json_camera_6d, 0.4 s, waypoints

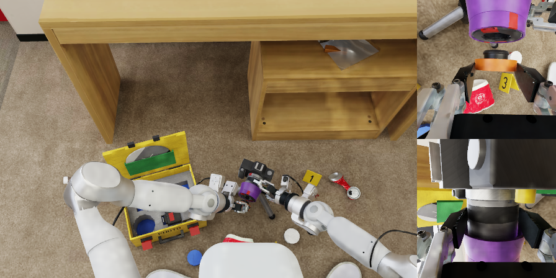R 170 169 1431, -66 -28 70, 47 58 67, 60. L 126 248 1385, 51 24 83, 82 15 -55, 52. Camera 1581, -1 -47 -88
{"right": {"position": [0.170, 0.169, 1.431], "rotation": [0.590, -0.768, 0.247, 0.471, 0.577, 0.668], "gripper": 0.060}, "left": {"position": [0.126, 0.248, 1.385], "rotation": [0.252, -0.960, 0.122, 0.825, 0.147, -0.546], "gripper": 0.052}}

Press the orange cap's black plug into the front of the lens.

{"right": {"position": [0.170, 0.169, 1.431], "rotation": [0.590, -0.768, 0.248, 0.471, 0.577, 0.668], "gripper": 0.038}, "left": {"position": [0.132, 0.238, 1.389], "rotation": [0.253, -0.959, 0.129, 0.827, 0.145, -0.543], "gripper": 0.029}}
